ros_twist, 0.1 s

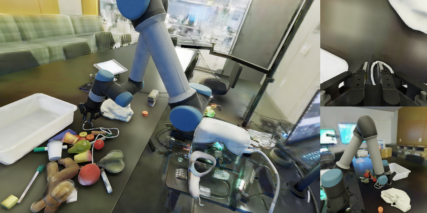R 527 95 33, 36 9 -93, -90 -21 -37, 18. Camera 39 666 592, 15 -84 -53, -95 -27 15

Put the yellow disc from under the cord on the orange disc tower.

twist: {linear: {x: -0.051, y: 0.020, z: 0.110}, angular: {x: 0.00, y: 0.00, z: 0.00}}
gripper: {position: 0.038}
